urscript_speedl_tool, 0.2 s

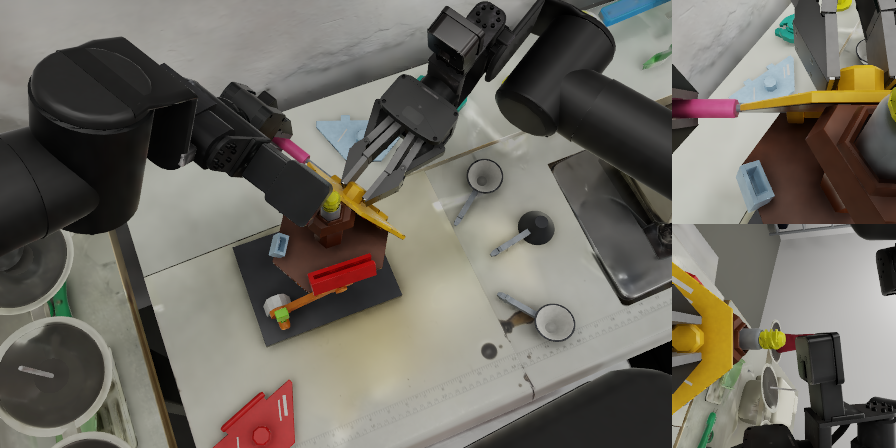R 29 598 266, -63 19 -75, -77 -4 64, 22. L -72 626 339, 27 87 41, -57 48 -66, 14. Camera 799, 0 94 35, 100 0 0

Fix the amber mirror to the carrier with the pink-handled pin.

speedl(in_tool([0.000, 0.000, 0.000, 0.00, 0.00, 0.00]), a=5) # right
rq_move(255) # right
speedl(in_tool([0.013, 0.000, 0.000, 0.00, 0.00, 0.00]), a=5) # left
rq_move(255) # left
